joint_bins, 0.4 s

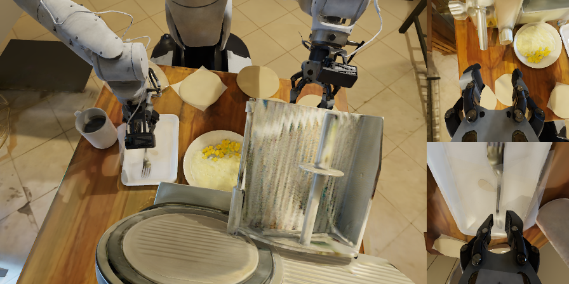R joints -24 -61 9 -81 -19 49 68, 451 -126 18, 15 0 -99, 9 -100 2, 26. L joints 81 -78 -100 -116 66 -17 -72, 472 293 158, 70 -18 -69, -25 -97 0, 61. Camera 813 73 664, -45 0 -89, 0 100 0

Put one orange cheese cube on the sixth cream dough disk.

152 144 127 94 127 145 155 55 73 109 195 185 164 176 88 39
